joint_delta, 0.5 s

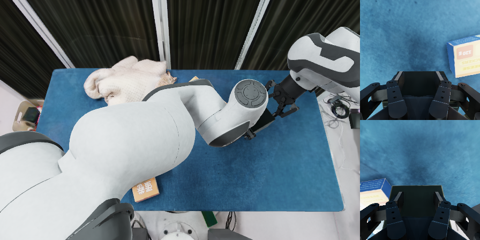R joints -37 28 23 -109 10 113 -8, 526 -325 128, -28 42 -87, -84 -54 1, 51. L joints -22 27 -23 -115 17 151 137, 461 -215 128, 13 -16 -98, 85 52 2, 51. Camera 188 -13 874, 37 0 -93, 1 -100 0

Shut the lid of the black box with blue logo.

R523430545431546479506499 L558379464374421532505501
